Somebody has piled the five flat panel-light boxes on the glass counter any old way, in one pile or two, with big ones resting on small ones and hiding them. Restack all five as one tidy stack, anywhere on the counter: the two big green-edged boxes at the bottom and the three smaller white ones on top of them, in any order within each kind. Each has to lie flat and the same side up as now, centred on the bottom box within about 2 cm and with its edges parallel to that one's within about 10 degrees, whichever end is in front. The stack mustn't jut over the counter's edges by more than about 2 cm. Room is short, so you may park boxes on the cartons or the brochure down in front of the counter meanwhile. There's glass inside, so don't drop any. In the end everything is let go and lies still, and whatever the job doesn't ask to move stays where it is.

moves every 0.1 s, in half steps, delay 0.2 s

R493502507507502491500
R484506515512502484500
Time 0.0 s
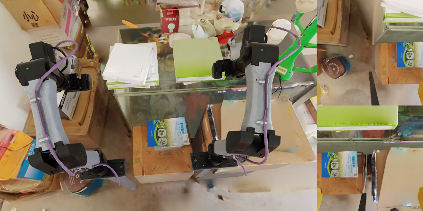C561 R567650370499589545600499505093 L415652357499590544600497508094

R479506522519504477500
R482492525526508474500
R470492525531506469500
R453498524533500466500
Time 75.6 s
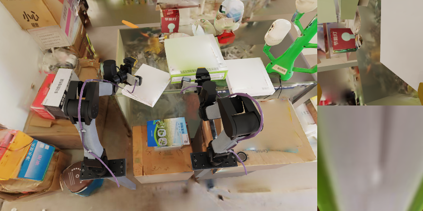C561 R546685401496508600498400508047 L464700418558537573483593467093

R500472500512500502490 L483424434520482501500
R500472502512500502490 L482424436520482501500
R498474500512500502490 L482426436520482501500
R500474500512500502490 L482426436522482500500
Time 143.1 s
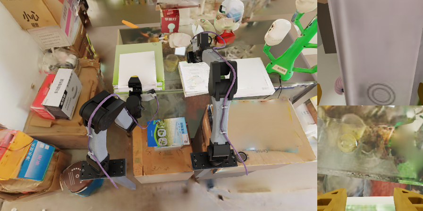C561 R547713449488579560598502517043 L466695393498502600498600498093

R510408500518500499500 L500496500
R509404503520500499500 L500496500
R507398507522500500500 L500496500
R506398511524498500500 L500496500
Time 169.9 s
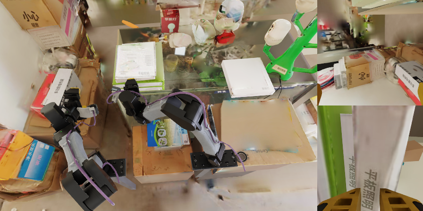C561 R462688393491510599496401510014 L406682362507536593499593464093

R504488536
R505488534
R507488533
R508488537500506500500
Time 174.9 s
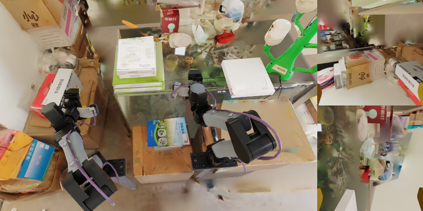C561 R538685391499522597499403522092 L406682362507536593499593464093

R544522469494476499500
R541524467494476499500
R533524466494476501500
R531522467496476501500
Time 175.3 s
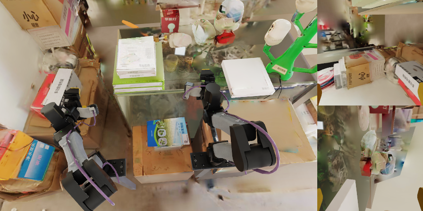C561 R550685391498524597499403524092 L406682362507536593499593464093

R533522466496474501500
R525524468496476501500
R525522466498476500500
R523524466498474500500
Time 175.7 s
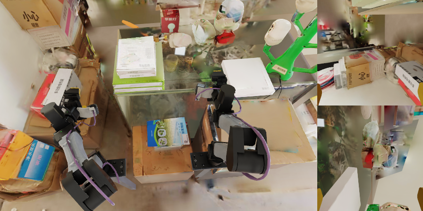C561 R565687389499525597499403525092 L406682362507536593499593464093

R519526469498476502500
R524526472498478500500
R526522474500476500500
R529510477504478499500
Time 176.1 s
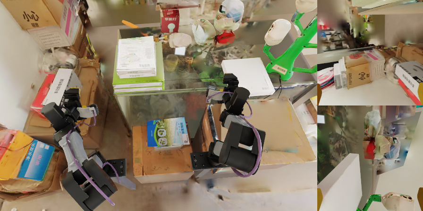C561 R576689386499526597499403526092 L406682362507536593499593464093

R535506480508478497500
R534498484513476494500
R540496485515478494500
R540502483515478494500
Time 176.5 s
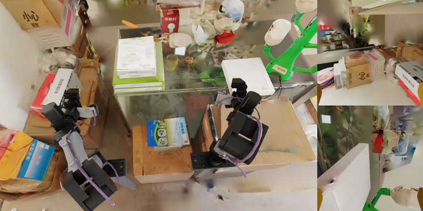C561 R588694382499529596500404529092 L406682362507536593499593464093

R538506482515476492500
R539512480515478492500
R514504486513478494500
R510506488513478494500
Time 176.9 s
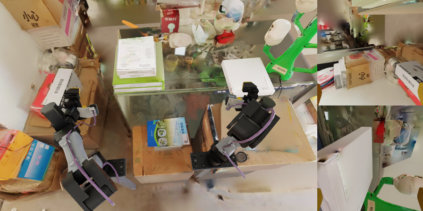C561 R601698380500527596500404527092 L406682362507536593499593464093

R518512487514480496500
R532524483512482498500
R540530481514486498500
R536528486518484497500
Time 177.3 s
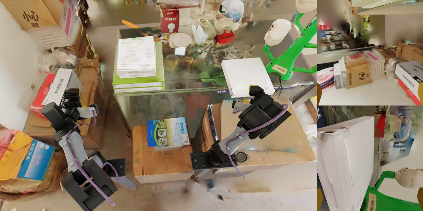C561 R609701378498524597498403524092 L406682362507536593499593464093

R519518491516484497500
R510518496518484497500
R504516501520484499500
R507534505519486505500
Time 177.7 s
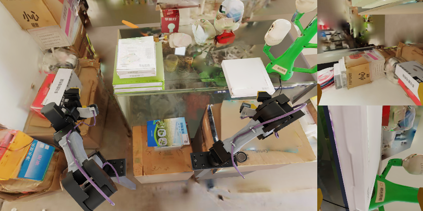C561 R622709375501520598498402520092 L406682362507536593499593464093

R504538501516490510500
R494522501513490508500
R482508511509490507500
R475502520505490507500
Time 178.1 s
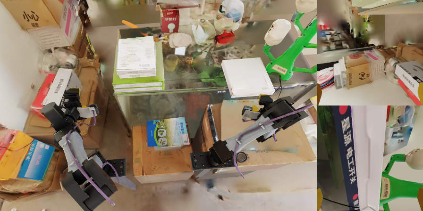C561 R628717376501514599498401514092 L406682362507536593499593464093

R472504525502490510500
R471508521498492512500
R468512517498492512500
R470514515496492513500
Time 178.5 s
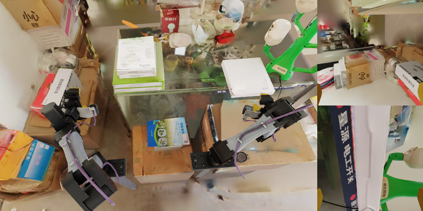C561 R629717379501510599496401510092 L406682362507536593499593464093

R468516517498492512500
R469514519498490512500
R466516518496490513500
R468514513496490513500
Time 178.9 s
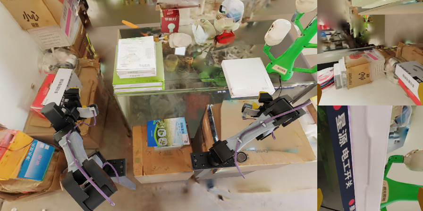C561 R628717382500510599496401510092 L406682362507536593499593464093

R471512509496492513500
R472514502496492513500
R472514500496494513500
R472516500496494515500
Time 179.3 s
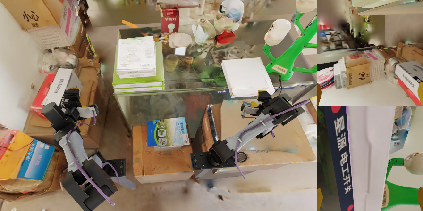C561 R628717384499510600495401510092 L406682362507536593499593464093

R470516501496494515500
R471514499496494513500
R477510496497494509500
R485506494497496507500
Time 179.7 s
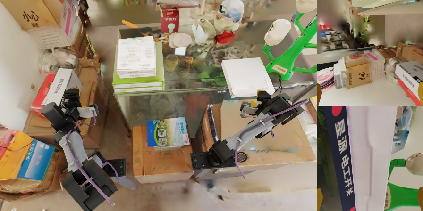C561 R627718384497510599498401510092 L406682362507536593499593464093

R489504498
R491502497
R494500499
R496500499
